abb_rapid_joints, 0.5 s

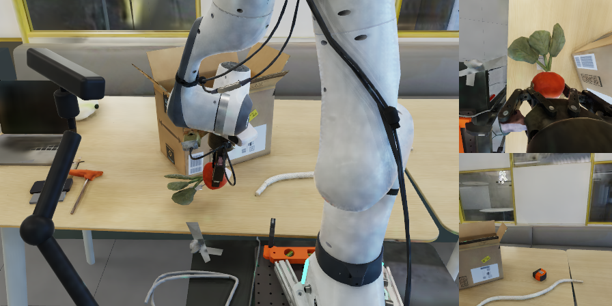R joints 60 16 -16 -148 50 172 80, 375 279 98, 12 17 -98, 99 8 13, 72. Camera -547 189 728, 86 5 -51, 5 -100 0
MoveAbsJ [60.1,15.6,-16.3,-148.1,50.0,172.4,80.4], vmax, fine, tool0;
g_MoveTo 71.6;

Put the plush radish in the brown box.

MoveAbsJ [70.2,-5.3,-34.9,-156.2,8.1,161.9,109.8], vmax, fine, tool0;
g_MoveTo 31.6;
